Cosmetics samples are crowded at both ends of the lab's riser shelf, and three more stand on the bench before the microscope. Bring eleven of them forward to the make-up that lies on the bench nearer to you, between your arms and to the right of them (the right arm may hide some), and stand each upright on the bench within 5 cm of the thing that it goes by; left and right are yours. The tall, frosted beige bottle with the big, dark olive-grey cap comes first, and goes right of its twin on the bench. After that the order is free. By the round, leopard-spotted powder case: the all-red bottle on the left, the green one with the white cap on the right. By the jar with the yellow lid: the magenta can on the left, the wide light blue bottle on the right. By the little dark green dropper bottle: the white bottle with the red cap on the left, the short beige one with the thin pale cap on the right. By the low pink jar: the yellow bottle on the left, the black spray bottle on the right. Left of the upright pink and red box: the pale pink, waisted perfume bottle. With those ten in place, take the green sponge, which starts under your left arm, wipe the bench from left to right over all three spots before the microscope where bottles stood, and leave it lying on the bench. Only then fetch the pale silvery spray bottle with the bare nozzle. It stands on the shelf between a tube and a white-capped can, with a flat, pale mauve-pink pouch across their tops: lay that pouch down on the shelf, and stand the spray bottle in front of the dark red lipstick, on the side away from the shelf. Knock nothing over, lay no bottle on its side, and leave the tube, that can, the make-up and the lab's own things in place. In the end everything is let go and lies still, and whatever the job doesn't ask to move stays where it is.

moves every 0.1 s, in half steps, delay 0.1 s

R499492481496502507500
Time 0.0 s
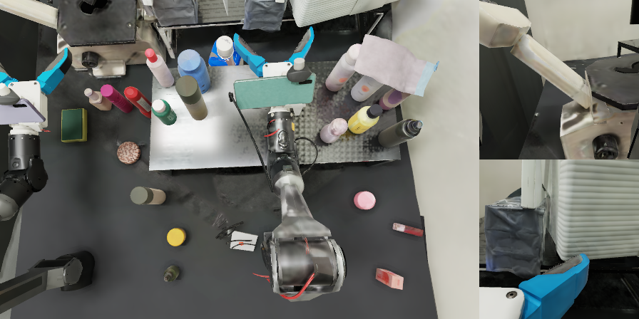C581 R519661354494504600600498506157 L375664345488502599599512512157

R499486461493502517500
R491466431488502530500
R480450409486500538500
R464432401485496540500
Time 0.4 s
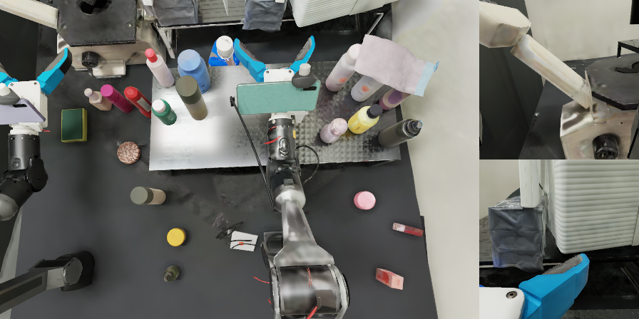C581 R519659347495509599600507504157 L375664345488502599599512512157

R451426404484490537500
R440422407482484531490
R432412409484482525490
R423406404482476515460
